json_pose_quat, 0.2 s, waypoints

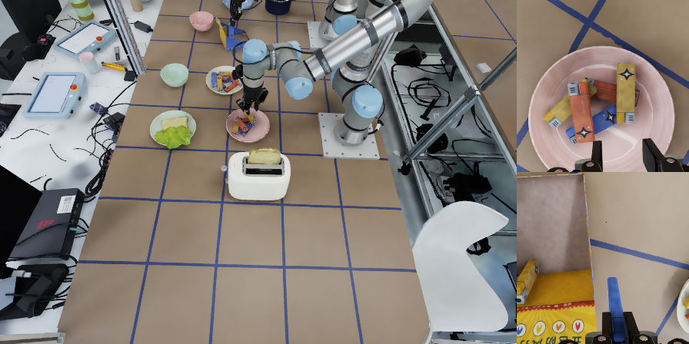R 561 -181 168, 25 17 -95, -31 95 9, 12. L 449 350 127, 0 -9 -100, -83 -55 5, 38. Camera 456 1138 999, -4 -49 -87, -100 -1 5
{"right": {"position": [0.561, -0.181, 0.168], "rotation": [0.140, -0.150, 0.976, 0.067], "gripper": 0.012}, "left": {"position": [0.449, 0.350, 0.127], "rotation": [0.040, 0.880, -0.472, 0.021], "gripper": 0.038}}

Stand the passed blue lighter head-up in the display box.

{"right": {"position": [0.569, -0.194, 0.168], "rotation": [0.134, -0.161, 0.977, 0.048], "gripper": 0.000}, "left": {"position": [0.445, 0.363, 0.126], "rotation": [0.021, 0.890, -0.456, 0.011]}}
